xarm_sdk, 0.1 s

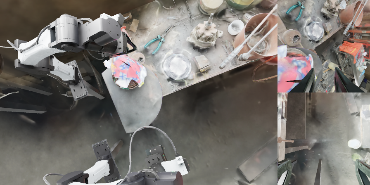R 274 -277 310, 50 -1 -87, -1 -100 1, 98. L 304 147 388, 64 -13 -76, 70 -32 64, 31. Camera 237 -91 1084, 5 12 -99, 92 -39 0
right.set_servo_cartesian([273.9, -276.6, 310.2, 179.2, -29.8, 0.1])
right.set_gripper_position(850)
left.set_servo_cartesian([303.8, 146.7, 387.5, 139.6, -6.3, 70.8])
left.set_gripper_position(272)

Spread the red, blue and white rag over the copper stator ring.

right.set_servo_cartesian([274.1, -276.7, 310.5, 179.2, -29.9, 0.0])
left.set_servo_cartesian([290.7, 174.2, 390.6, 138.7, -12.2, 59.9])
left.set_gripper_position(279)
